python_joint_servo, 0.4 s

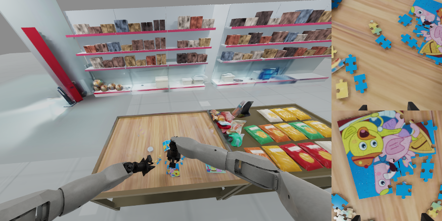R joints -46 -21 80 71 36 25 74, 514 12 99, -16 3 -99, 22 98 -1, 44. L joints 40 55 -89 -85 45 -3 18, 493 179 90, 32 -70 -64, -91 -42 1, 29. Torso joints -208. Base. Camera 154 60 926, 77 -1 -64, -4 -100 -4
right.servo_j([-0.810, -0.359, 1.397, 1.243, 0.633, 0.445, 1.295])
right.gripper.move(0.044)
left.servo_j([0.703, 0.962, -1.556, -1.478, 0.779, -0.055, 0.320])
left.gripper.move(0.029)
torso.move(-0.208)
base.move(0.000, 0.000, 0.000)

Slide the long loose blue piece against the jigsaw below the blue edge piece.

right.servo_j([-0.811, -0.365, 1.394, 1.251, 0.617, 0.452, 1.298])
right.gripper.move(0.045)
left.gripper.move(0.030)
base.move(0.000, 0.000, 0.001)
